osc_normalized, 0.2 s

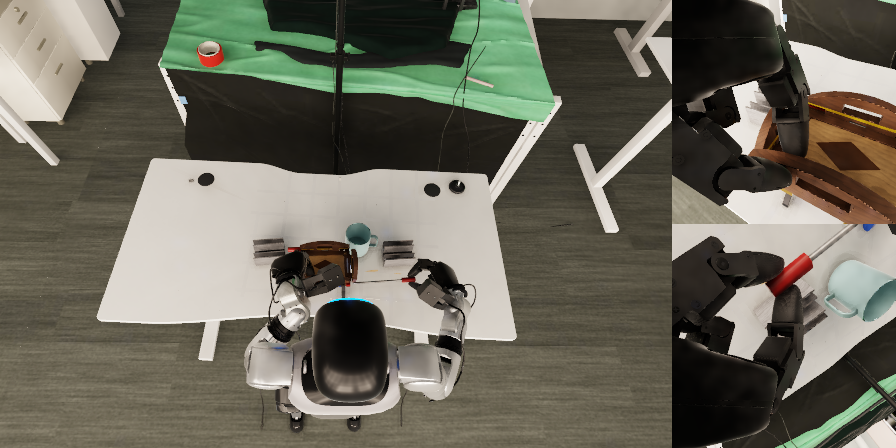R 269 -200 116, 15 71 -69, 97 3 25, 11, tips 4 74 128, 3 93 124, -44 44 62. L 251 79 170, 1 -25 -97, -100 -5 0, 10, tips 18 -73 127, 17 -86 129, -33 -36 59. Camera -133 37 1129, 50 -3 -87, -1 -100 2

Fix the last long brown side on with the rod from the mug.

[0.001, 0.004, 0.000, 0.000, 0.000, 0.000, 1.00, 0.000, 0.000, 0.000, 0.000, 0.000, 0.000, 0.000, 0.000, 0.000, -0.003, 0.002, -0.002, 0.000, 0.000, 0.000, 1.00, 0.000, 0.000, 0.000, 0.000, 0.000, 0.000, 0.000, 0.000, 0.000]
